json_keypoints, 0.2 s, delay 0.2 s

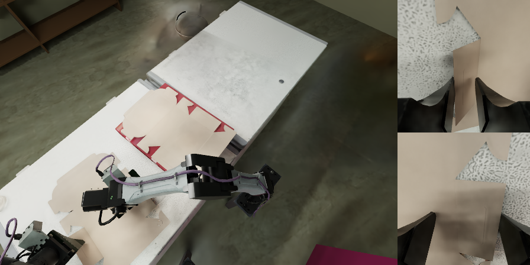R 325 130 18, 37 0 -93, -4 -100 -2, 86. L 334 354 40, 34 -26 -90, -1 -96 27, 27. Camera 90 18 777, 29 -31 -91, -72 -69 0
{"right": {"points": [280.3, 129.2, 128.9, 327.4, 182.4, 18.7, 323.0, 76.9, 16.5]}, "left": {"points": [293.8, 385.4, 148.2, 334.2, 331.9, 46.0, 334.8, 376.8, 33.4]}}

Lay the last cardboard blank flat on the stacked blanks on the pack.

{"right": {"points": [278.7, 125.7, 128.4, 324.2, 176.2, 16.2, 319.7, 70.1, 16.8]}, "left": {"points": [287.6, 390.8, 162.8, 334.9, 320.7, 74.2, 336.9, 365.7, 53.5]}}
